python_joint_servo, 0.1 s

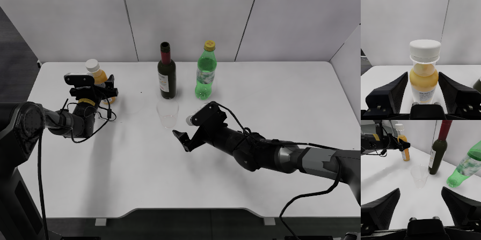R joints 44 106 -47 2 -19 -2, 335 11 124, 61 59 -53, 69 -72 1, 98. L joints 1 120 -49 1 -55 -1, 511 308 108, 97 -1 -25, -1 -100 0, 71. Camera 22 36 683, 50 0 -87, 1 -100 0
right.servo_j([0.764, 1.851, -0.816, 0.027, -0.339, -0.039])
right.gripper.move(0.098)
left.servo_j([0.021, 2.100, -0.859, 0.012, -0.964, -0.018])
left.gripper.move(0.071)

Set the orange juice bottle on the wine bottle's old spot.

right.gripper.move(0.099)
left.servo_j([0.018, 2.114, -0.847, -0.003, -0.938, -0.013])
left.gripper.move(0.072)
